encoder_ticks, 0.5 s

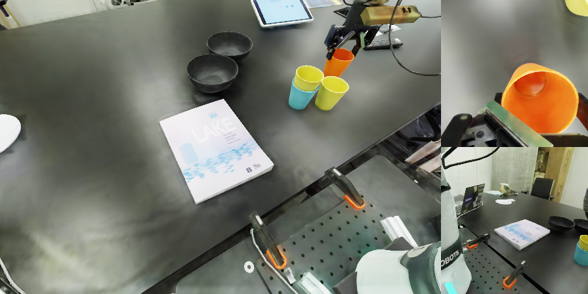R joints -28 37 -10 -102 8 140 -22, 525 -398 93, 0 -1 -100, 34 94 -1, 79. Camera 139 273 483, 50 -30 -81, -47 -88 3
1726,2474,1940,886,2137,3639,1793,79

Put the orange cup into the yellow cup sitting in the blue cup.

1828,2248,1902,712,2100,3583,2019,39
